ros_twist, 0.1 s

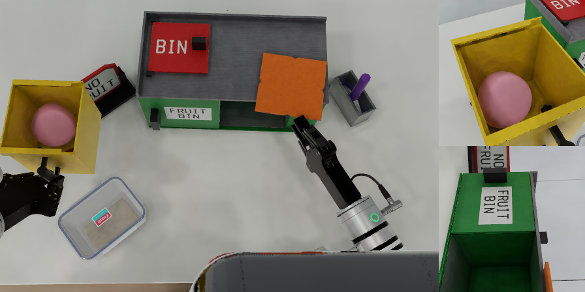R 350 -84 139, 88 47 -1, 0 1 100, 18. L 272 286 142, 55 -26 -79, -42 -91 0, 14. Camera 101 44 791, 32 -1 -95, -2 -100 0

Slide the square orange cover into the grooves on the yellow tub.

right_twist: {linear: {x: 0.044, y: 0.021, z: 0.001}, angular: {x: 0.00, y: 0.00, z: 0.00}}
right_gripper: {position: 0.017}
left_twist: {linear: {x: 0.000, y: 0.000, z: 0.000}, angular: {x: 0.00, y: 0.00, z: 0.00}}
left_gripper: {position: 0.000}
